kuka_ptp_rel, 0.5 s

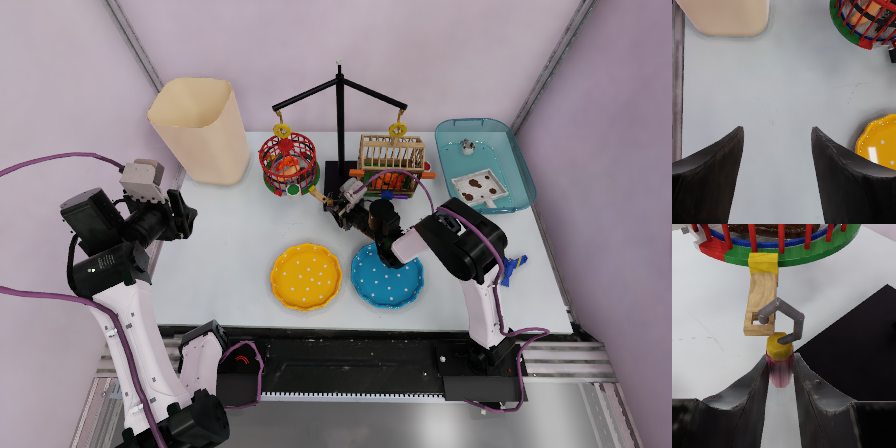R joints 39 123 50 68 -10 -3, 393 50 88, 65 75 -6, 76 -65 4, 16. L joints 29 47 58 -43 32 18, 248 355 286, 90 -11 -42, -12 -99 0, 48. Camera -123 9 849, 51 3 -86, 1 -100 -3

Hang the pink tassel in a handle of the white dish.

R: PTP_REL {A1 0.17, A2 0.73, A3 1.10, A4 -0.31, A5 0.16, A6 0.02}
R: GRIP(0.0)
L: GRIP(49.0)
